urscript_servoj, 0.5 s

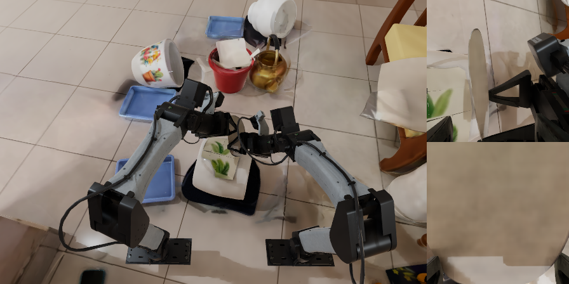R joints 15 80 57 -33 -41 19, 298 -36 309, 24 74 -62, 27 -67 -69, 88. L joints -22 86 82 -50 29 -21, 322 10 383, 29 -64 -71, -28 -76 58, 63. Camera -109 36 1008, 52 2 -85, 1 -100 -2
servoj([0.2646, 1.3994, 0.9975, -0.5685, -0.7149, 0.3272]) # right
rq_move(26) # right
servoj([-0.3789, 1.5078, 1.4296, -0.8661, 0.5139, -0.3751]) # left
rq_move(91) # left

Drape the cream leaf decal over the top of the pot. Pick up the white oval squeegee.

servoj([0.2646, 1.3987, 0.9966, -0.5676, -0.7149, 0.3272]) # right
rq_move(39) # right
servoj([-0.4130, 1.5619, 1.3975, -0.7906, 0.4838, -0.4043]) # left
rq_move(123) # left
